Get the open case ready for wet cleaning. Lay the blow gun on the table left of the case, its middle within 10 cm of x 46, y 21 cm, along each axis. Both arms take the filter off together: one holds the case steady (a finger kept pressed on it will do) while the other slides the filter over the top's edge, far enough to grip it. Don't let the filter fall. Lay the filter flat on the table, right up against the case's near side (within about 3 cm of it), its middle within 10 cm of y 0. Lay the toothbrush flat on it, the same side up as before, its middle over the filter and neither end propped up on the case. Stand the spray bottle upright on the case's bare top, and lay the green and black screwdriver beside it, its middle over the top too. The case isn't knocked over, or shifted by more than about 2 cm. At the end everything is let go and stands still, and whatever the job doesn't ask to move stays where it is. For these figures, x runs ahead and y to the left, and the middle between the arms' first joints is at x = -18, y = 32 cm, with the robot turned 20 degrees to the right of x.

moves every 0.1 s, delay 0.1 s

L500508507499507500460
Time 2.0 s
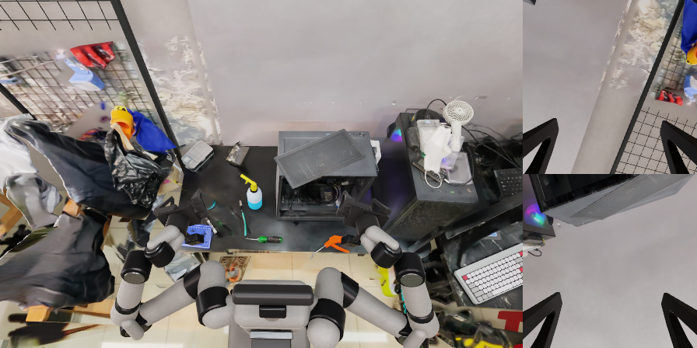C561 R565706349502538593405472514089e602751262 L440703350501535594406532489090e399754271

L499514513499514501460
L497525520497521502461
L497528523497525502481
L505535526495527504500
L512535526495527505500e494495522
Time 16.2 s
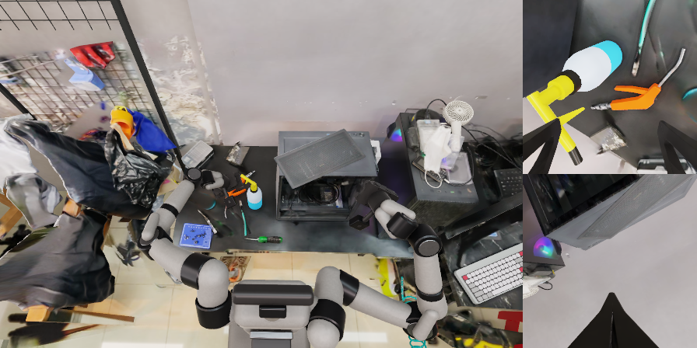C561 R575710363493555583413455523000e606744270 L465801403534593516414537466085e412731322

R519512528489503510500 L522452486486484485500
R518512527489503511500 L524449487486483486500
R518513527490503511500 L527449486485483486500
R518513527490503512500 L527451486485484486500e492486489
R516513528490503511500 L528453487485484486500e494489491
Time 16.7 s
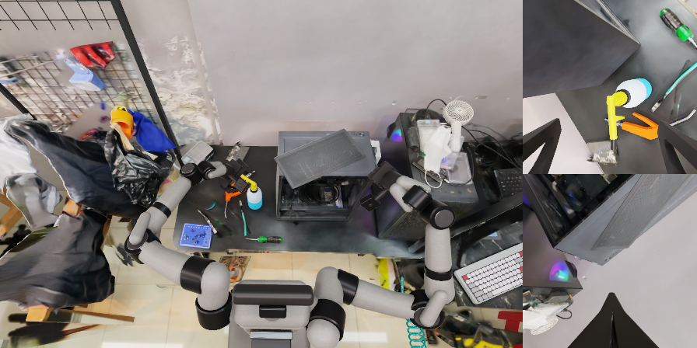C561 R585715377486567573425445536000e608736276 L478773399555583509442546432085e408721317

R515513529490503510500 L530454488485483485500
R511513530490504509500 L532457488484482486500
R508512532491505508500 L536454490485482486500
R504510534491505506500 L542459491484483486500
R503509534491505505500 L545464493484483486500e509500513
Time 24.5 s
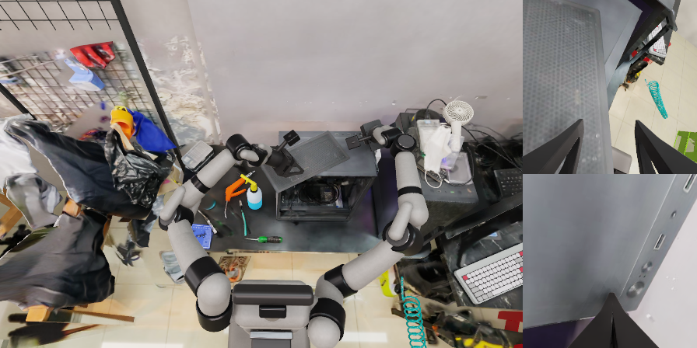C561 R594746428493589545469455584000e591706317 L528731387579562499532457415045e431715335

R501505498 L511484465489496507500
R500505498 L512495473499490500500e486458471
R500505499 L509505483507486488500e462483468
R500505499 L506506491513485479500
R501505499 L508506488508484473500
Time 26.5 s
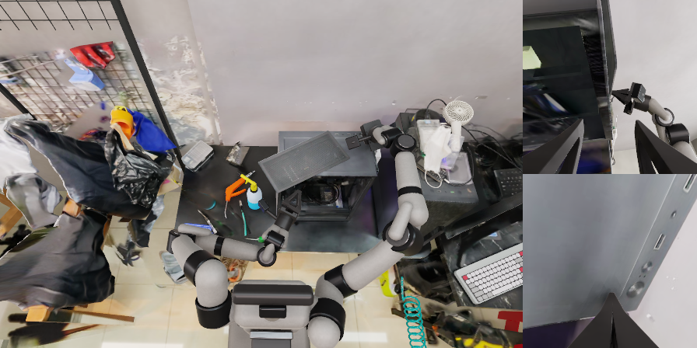C561 R594746428493589545469455584000e591706317 L526748373544493590503401490045e428747328

R501505499 L499490518493494498500
R501505499 L494491520502501499500
R501505499 L491500516501501500500
R501505499 L491503512e492495497
R501505498 L499496505e498492502
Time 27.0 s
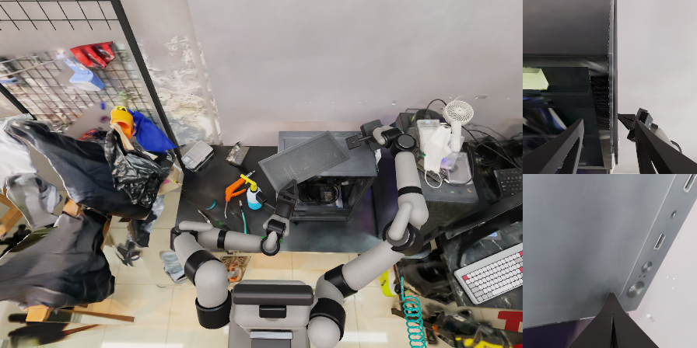C561 R594746428493589545469455584000e591706317 L523748382536501593501400500045e430746330

R501505499 L500491502
R501505499 L501493500
R501505498 L501493500
R501505499 L501493500
R501505499 L501493500
R501505499 L501496499
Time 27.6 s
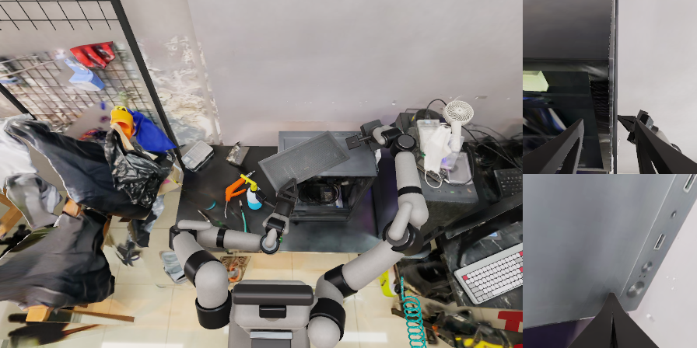C561 R594746428493589545469455584000e591706317 L523747383536501593501400501045e430744330

R501505499 L501498499
R501505499 L501498500
R501505499 L501498500
R501505499 L501498500
R501505499
R501505499
R501505498
R501505498
R501505499
R500505499
R501505499
R501505498 L501500499500500500460
R501505499 L500500499500500500460
R501505499 L500500500500500500471
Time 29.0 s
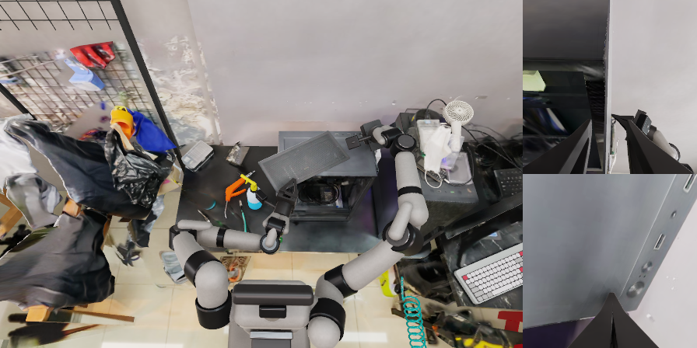C561 R594746428493589545469455584000e591706317 L523746383536500593500400500020e430744331

R501505498 L500501500500500500491
R501505498
R501505499
R500505499 L504501490
R501505499 L509500481
R501505499 L511489479
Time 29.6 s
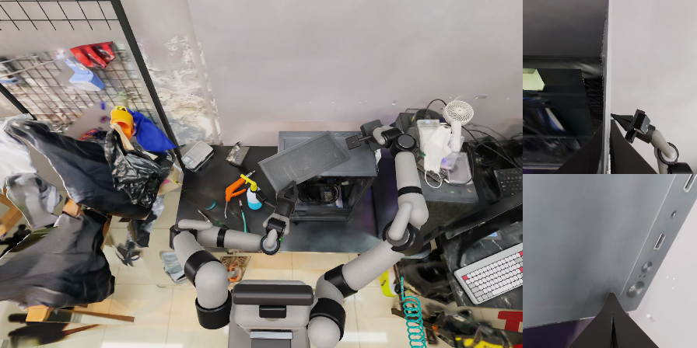C561 R594746428493589545469455584000e591706317 L524746381536500593500400500002e431743331

R501505498 L510476484
R501505499 L505481492
R501505499 L503494496
R501505498 L499504500
R501505499 L499505500
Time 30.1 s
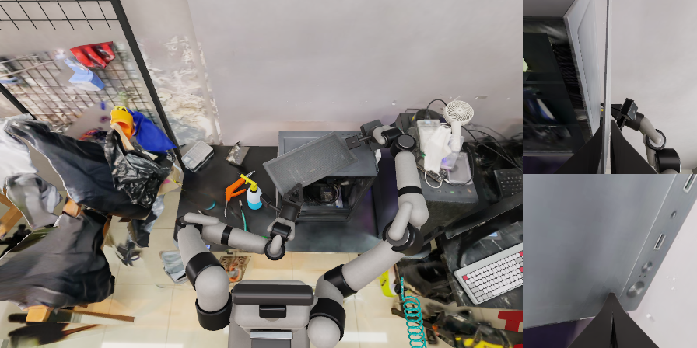C561 R594746428493589545469455584000e591706317 L527738376537498593500400498002e435738334

R501505499 L498505500
R501505499 L498505500
R501505499 L498505500
R501505499 L499504500
R501505498 L499504500
R501505499 L499504500
R501505499 L499505500
R501505499 L499505500
R501505499 L498504500
R501492498 L501504494506501500499
R501479499 L504504488514504500499
R503463492 L505510476520510499499
R503449489 L506514468523514499499
R505445478505500501500 L502528459519517499499
R509452469505500501500 L501534455516519500499
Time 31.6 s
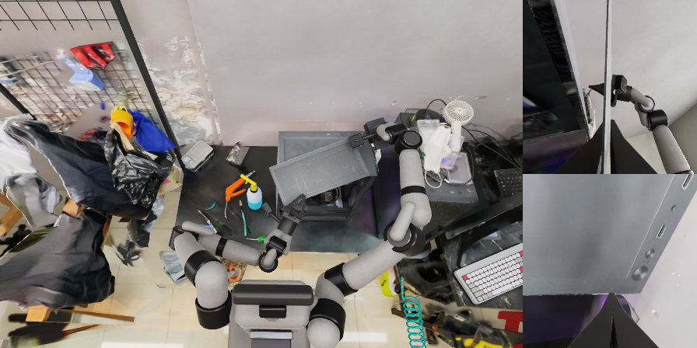C561 R596738422494592539469461587000e591703314 L530741364551471581493405470002e430746328

R511460464504500501500 L502546458510518502499
R513460464505500501500 L505553463506517504499
R510462469505500501500 L510560474499514505499
R508466474505500502500 L513562482494512506499
R506472480505500501500 L514565489490509506499e503525487
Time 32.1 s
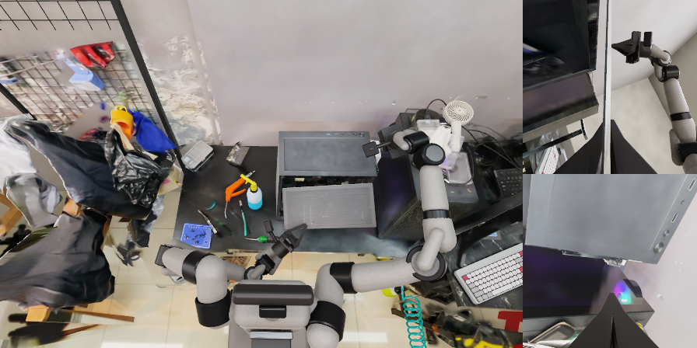C561 R601726405494592540468461586000e601704299 L534764347574465558487409462002e420754317

R505476484504500501500 L516564491489507505499e507529487
R502480492504501501500 L517564494488504504499
R500482499504501500500 L518565494486503505499
R499485501504500500500 L518562498485500504499
R499485501504500500500 L519562498485499504499
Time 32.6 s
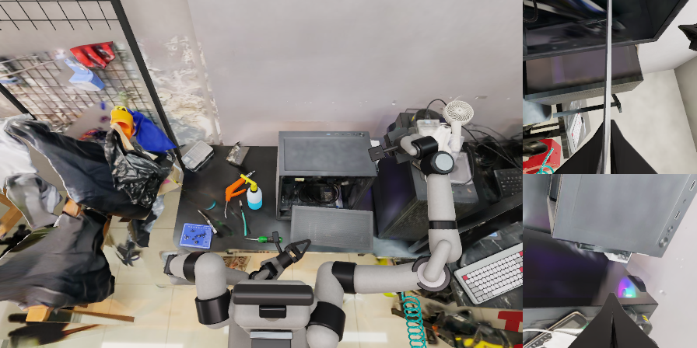C561 R602723399493591540469460586000e604708294 L541797343582484556493402482002e425767312

R499485501504500500500 L518563498483496503499e523537479
R499485501504500500500e499492497 L517563499482494503499e525537475
R499485501504500500500e499491497 L516564500481493502499
R500484502504500500500 L516565500481494501499
R500484503504500500500 L512555507485494500499
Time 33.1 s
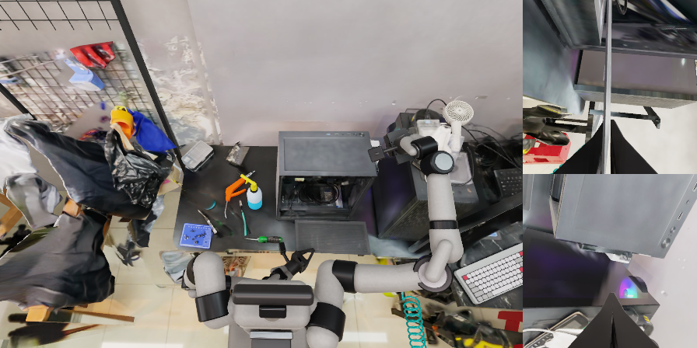C561 R602723399493592540469460586000e604706294 L549829344577507563500401511002e436782304

R499486503504500500500 L509546508488496500499e524520482
R500487502504500500500 L506533510494498499499e518515485
R499487502504500500500 L503526509
R499487502504500500500 L503518505
R499486503504500500500 L503511508
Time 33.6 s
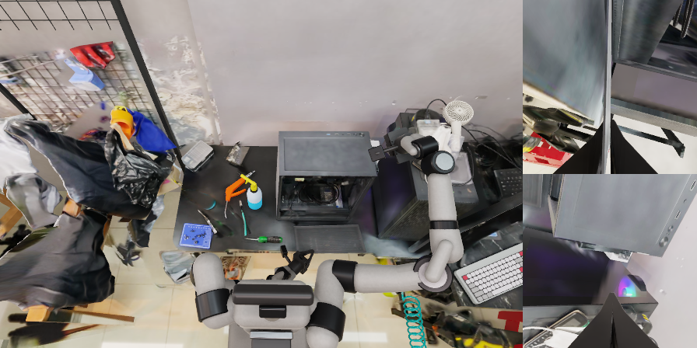C561 R602723399494591540469460586000e604706293 L551848349574517565501403524002e445789298

R499486503504500500500e499493498 L503505504
R499486502504500501500 L502501500
R498485502504500500500
R498484502504500500500
R499486502504500500500
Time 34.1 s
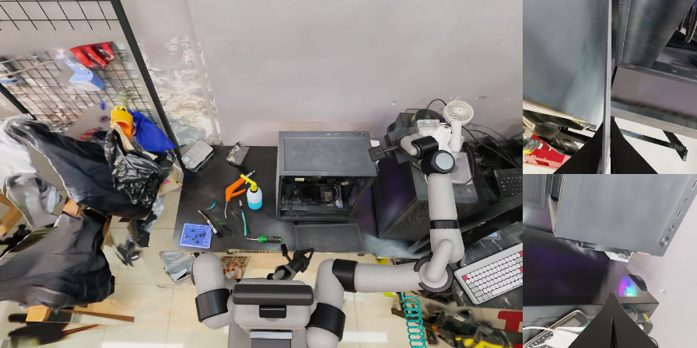C561 R602723399494591540469460586000e604705293 L551850351574516566500403524002e448789299

R499486502504499500500
R499486502504500500500
R499486502504500501500
R499486502504500501500
R499486503504500501500
R499486503504500500500
R499486502504500500500
R500486502504500501500
R499486502504500501500
R499486502504500500500 L500500500499500500540
R499486502504500500500 L500500500499500500540
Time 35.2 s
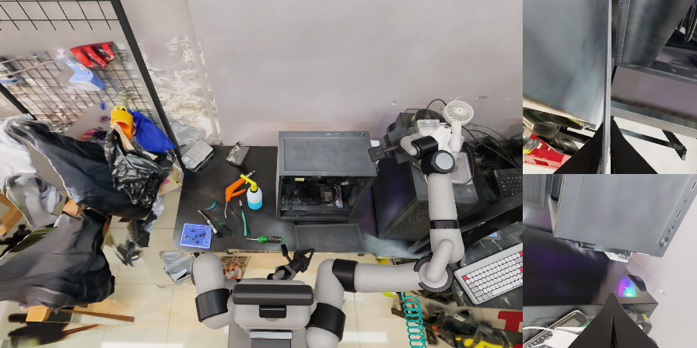C561 R602723399494591540469460586000e604705293 L552850351574516566500403524007e448790299

R499486502504500501500 L500501502491500500534
R500486502504500501500 L499503504482500500514
R500486503504500501500 L499501505474500500500e492502493
R499486502504500500500 L496501507471501501500e494505491
R499487502504500500500 L495501490479508501500
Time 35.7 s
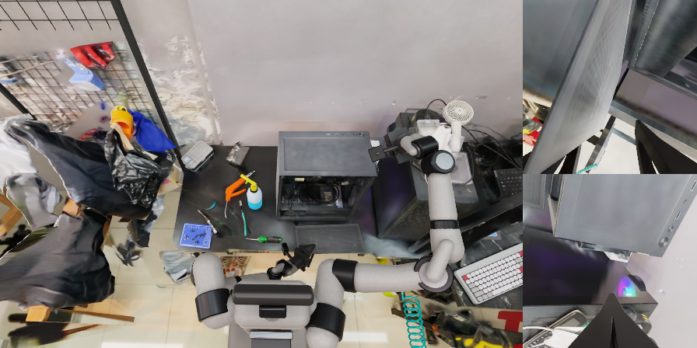C561 R602723399494591540469460586000e604705293 L552850353574533559500413549045e446789298

R499487502504500500500 L496502471488516501500
R500486502504500501500 L490489478495511502500e480497491
R500486502504500501500 L488471495499503501500e481499486
R499486503504501501500 L483465505510501506500
R499486503504501500500 L474472508520502514500
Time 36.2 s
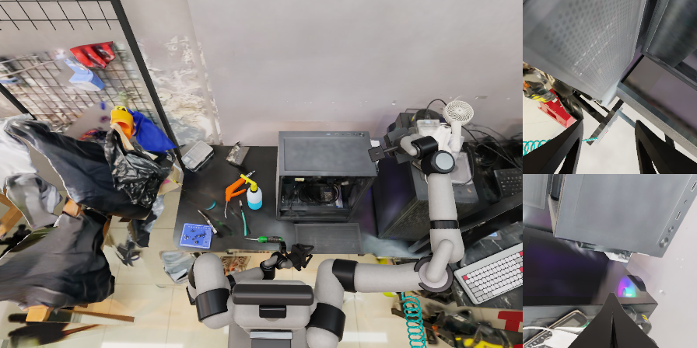C561 R602723399494591540468460586000e604705293 L549842348580540544508419558045e438788296

R499486502504500500500 L460482515525503519500
R499486502504500500500 L454485523525504520500
R499486502504500500500 L451490528525504521500
R499486502504500501500 L451492529525505520500
R499486502504500501500 L451495529525505520500
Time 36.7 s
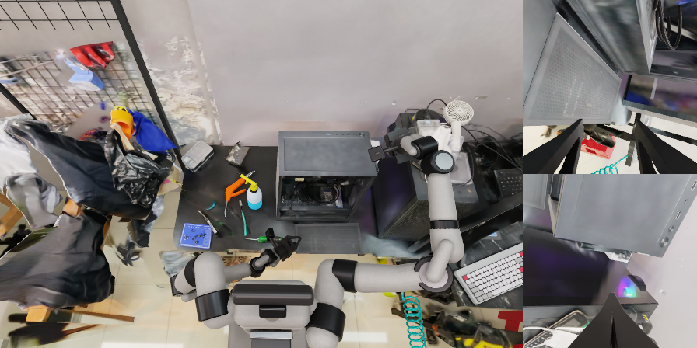C561 R602723399494591540469460586000e604705293 L531834358572541557537409519045e425778301

R500486502504500501500 L450497530525505520500
R500486502504500500500 L450500530525505519500
R499486502504500500500 L448505530525504520500
R499486502504500501500 L448507530525504520500
R500486502504500501500 L450505530524505519500
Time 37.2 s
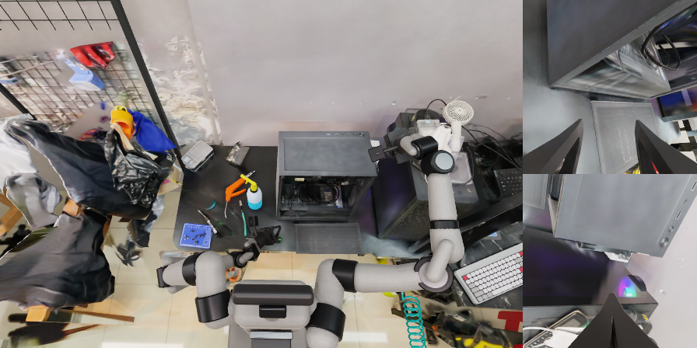C561 R602723399494591540469460586000e604705293 L508833373565534568564427476045e417767306

R499486502504500500500 L449505532524505519500
R499486502504500500500 L448503536525505519500
R500486503504500501500 L451502537525505519500
R500486502504500501500 L454501536525506519500
R499486502504500500500 L465500531521505516500
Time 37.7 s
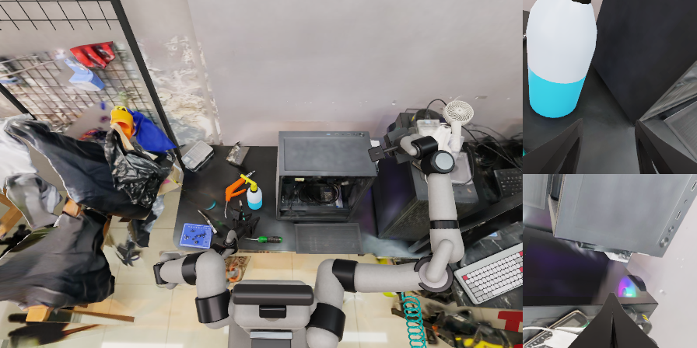C561 R602723399494591540469460586000e604705293 L483837389563525574577469445045e416764308

R499486502504500500500 L473498528518505513500e508510504
R499486502504500501500 L483497521513504509500e507510502
R499486502504500501500 L486499515510502506500
R499486502504500501500 L496503503504502503500
R499486502504500500500
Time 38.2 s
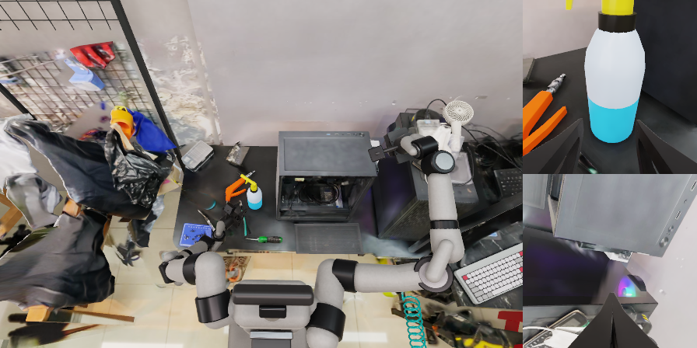C561 R602723399494591540469460586000e604705293 L472837400564519575576499435045e419767311

R499486503504500500500 L501497501
R499489502503500500500 L500497501
R500490502 L500497501
R500490502 L500498500
R500490502 L500498500
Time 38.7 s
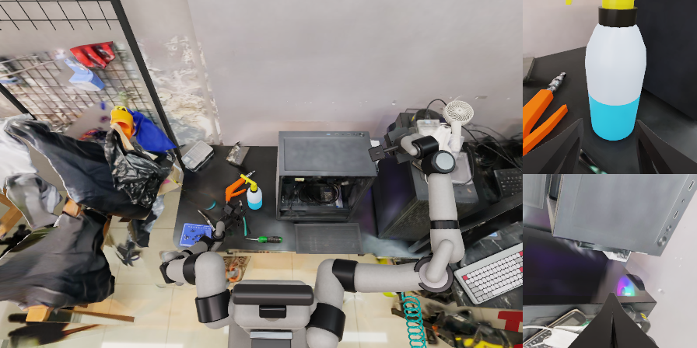C561 R602722399494591541469459586000e604705293 L472838400564519574576499435045e420768311

R499491501 L500498501
R499491501 L500497501
R499491502 L500497500
R499490502
R499491501 L500498500
R499491501 L501498501
R499491502 L501498501
R499490502 L500498501
R499491501 L503498503501500500540
R499491501 L506499506501500500540
R499491502 L509500509501500500532
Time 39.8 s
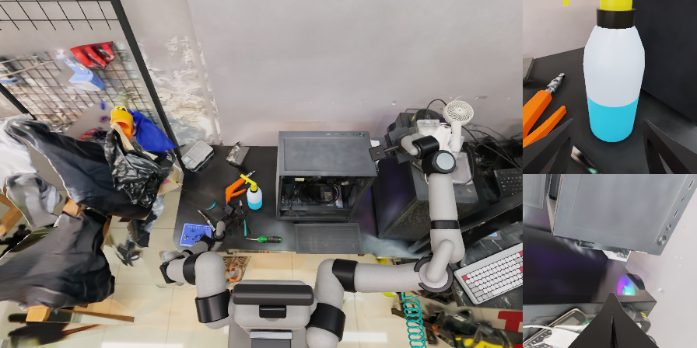C561 R603722399494591541469459586000e604705293 L473838400564518574576499435069e420768311

R499490502 L509500512500499500512
R499491501 L512502514
R499491501 L515502517
R499491502 L517502520
R499490502 L519503521
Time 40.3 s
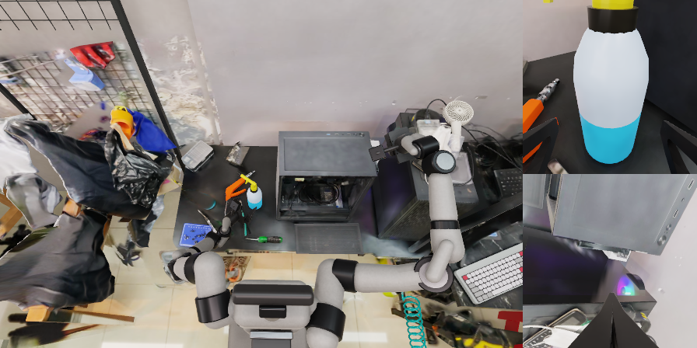C561 R603722399494591541469459586000e604705293 L479839407564518575576499435090e427771314

R499491501 L518504521
R499491501 L517504519
R499491502 L513503515
R499491502 L511502512
R499491501 L505501507e508504502
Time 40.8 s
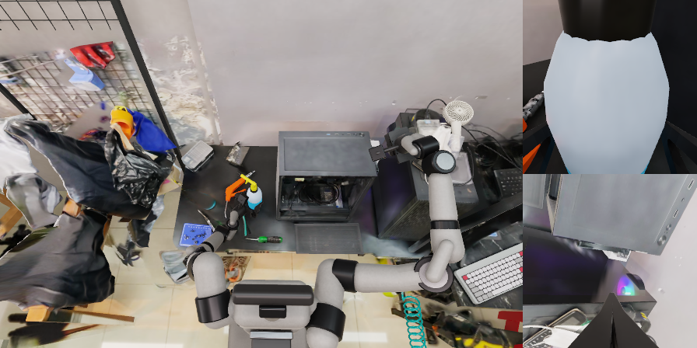C561 R603722399494591541469459586000e604705293 L486841415564518575576499435090e437774319

R499491501 L501500503e502503498
R499491502
R499490502 L500502498
R499491502
R499491501
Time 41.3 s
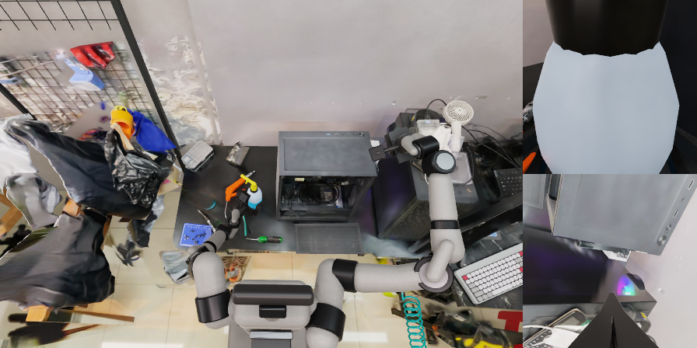C561 R603722399494591541469459586000e604705293 L488841417564518575576499435090e439775320

R499491501
R499491502
R499490502
R499491501
R499491501
R499491502
R499491502
R499491501 L500500500500500500460
R499491501 L500500500501500500460
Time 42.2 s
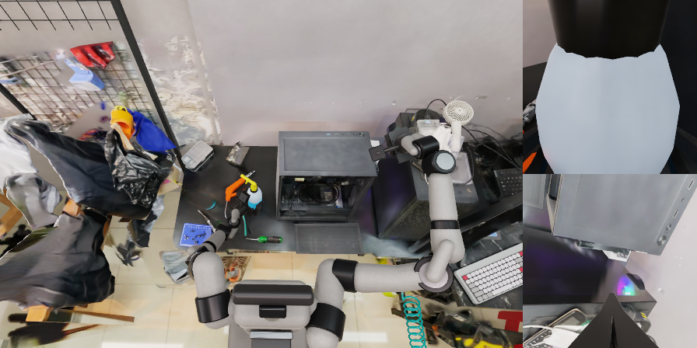C561 R603722399494591541469459586000e604705293 L488841417564518575576499435083e439775320

R499491502 L500500499500500500460
R499490502 L500500500500500500460
R499491502 L499500500500500500460
R499491501 L500500500500500500460
R499491501 L499492500
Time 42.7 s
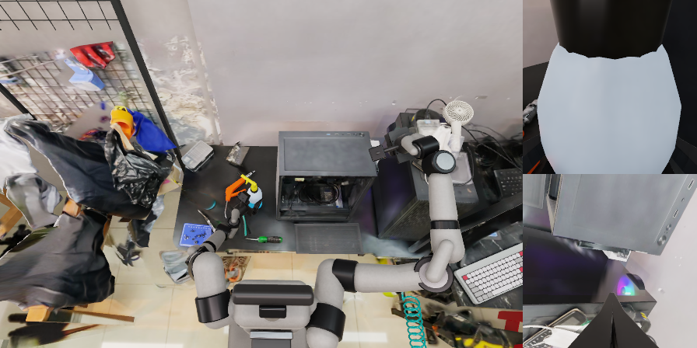C561 R603722399494591541469459586000e604705293 L488841416564518574576500435069e438775320

R499491502 L499484500
R499490502 L498474502
R499491502 L496464507
R499491501 L497470509503499499490
R499491501 L497484507503499499490
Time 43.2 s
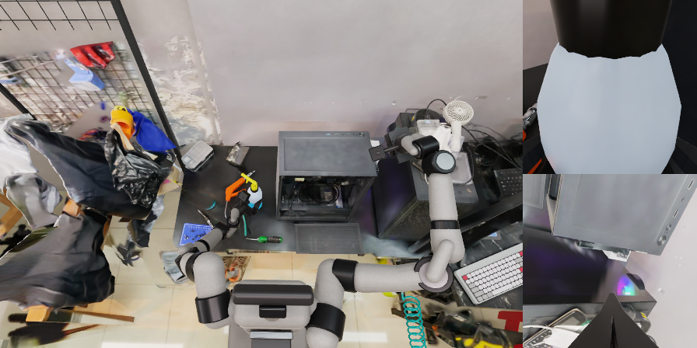C561 R603722399494591541469459586000e604705293 L488834415565520573575500434069e431771318

R499491502 L499494504
R499490502 L501495503
R499491501 L501495503
R499491501 L501494503
R499491502 L501494504
R499490502 L501494504
R499491501 L501494504
R499491501 L501494504
R499491502 L500494503
R499490502 L500494503
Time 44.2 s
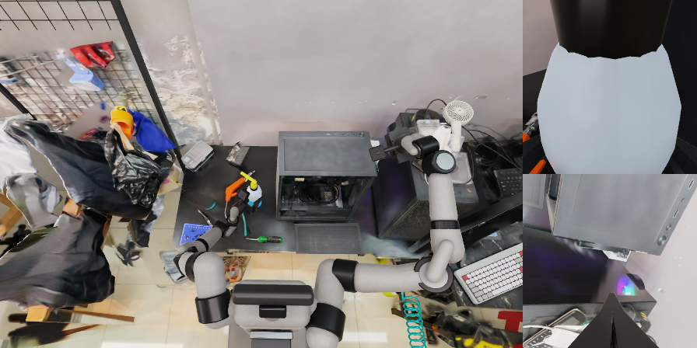C561 R603722399494591541469459586000e604705293 L487833415565520574575500434069e429769319

R499491501 L499495503
R499491501 L499495503
R499491502 L500476506501501499490
R499490502 L500458508501503499490
R499491501 L501435514502506499490
R499491501 L497425517503506500490
R499491501 L498422515503507500490e472462500
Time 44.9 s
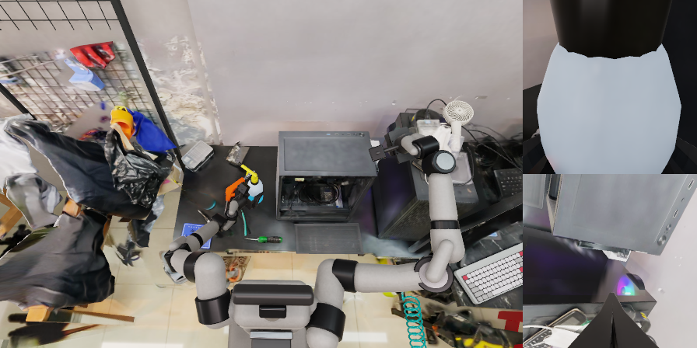C561 R603722399494591541469459586000e604705293 L489818417569519570571498430069e423761319

R499491502 L500423511502507500490e476465498
R499491502 L500425510501506500490
R499492501 L502423510501507499490
R499493501 L501419512502506499490
R499492501 L503417511503506499490
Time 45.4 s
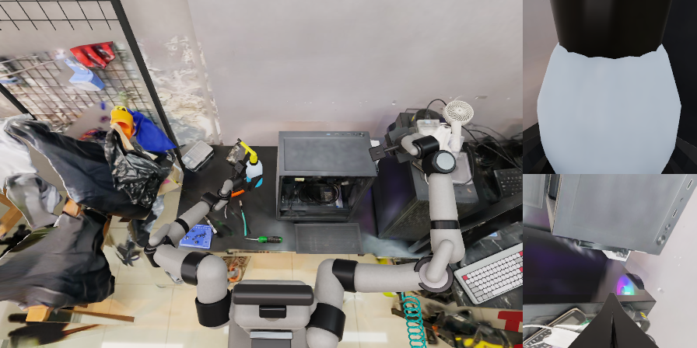C561 R603721399494591541469459586000e604705293 L490785421577520561563498422069e413743320

R499493501 L506418509503507500490e493473500
R499493501 L507419507502507499490e496477501
R499493502 L511421505502506499490
R499493501 L515425504501507499490
R499493501 L522423505502507499490
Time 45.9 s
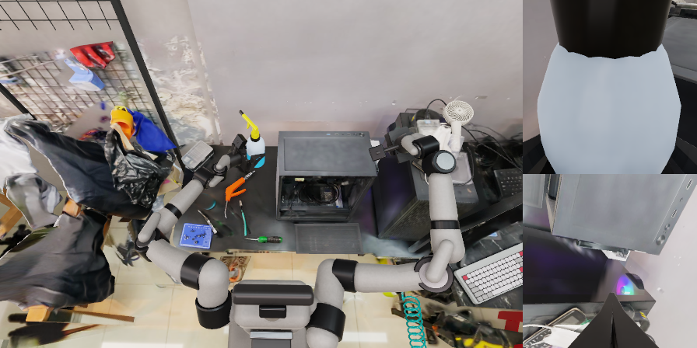C561 R603721399494591541469459586000e604705293 L493750424583520552554498416069e412730322

R499493501 L530421505503507498490
R499493501 L544434503502507499490e525489524
R499493501 L555445502502508499490e533495528
R499493501 L568463501502508498490
R499494501 L572474500501508498490
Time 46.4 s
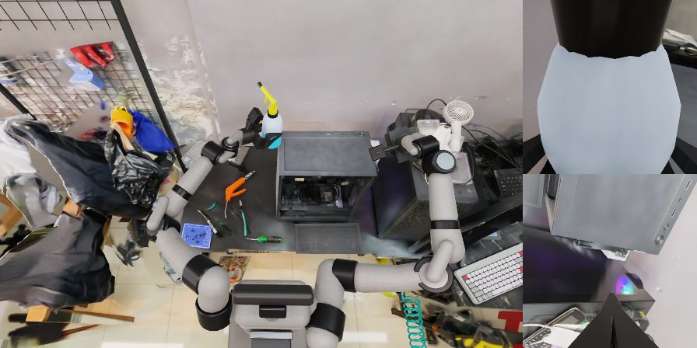C561 R602721399494591542469458585000e604705293 L512722426588519543544499410069e422722331

R500497501 L574481499501506499490
R501498501 L574486498501506500490
L575493497501505500490
L574498497501505499490e557504516
L564504496501504499490e550508511
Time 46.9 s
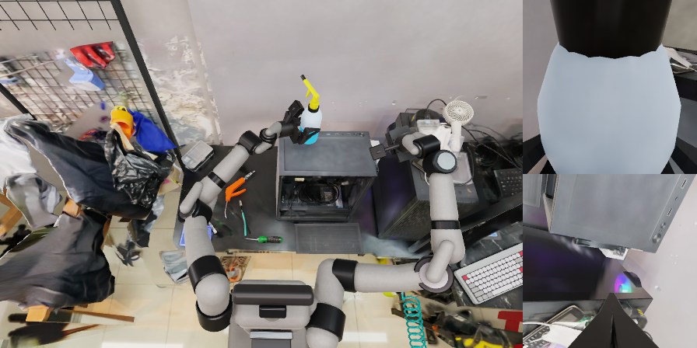C561 R602720399494590543469458585000e604704293 L546718426592519535536499407069e445721342

L553508495500504498490
L529513498
L510518500
L501518501
L500515501
